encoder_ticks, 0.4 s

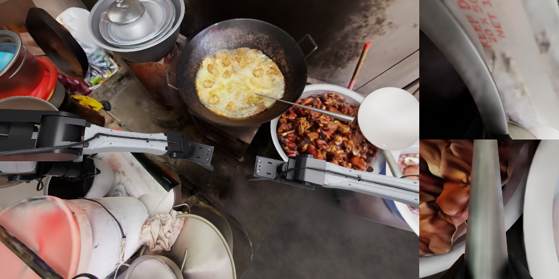R joints -94 159 119 -57 -38 -101, 72 -666 141, 62 5 -78, 8 -100 -1, 31. L joints 115 130 95 -53 -1 81, -184 585 235, -3 3 -100, 56 -83 -4, 5. Camera -84 4 798, 26 19 -95, 24 -96 -12
978,3856,3402,1399,1615,903,31,3353,3522,3133,1440,2036,2965,5

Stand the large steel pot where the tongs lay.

971,3810,3397,1399,1506,888,0,3353,3520,3135,1444,2033,2959,0
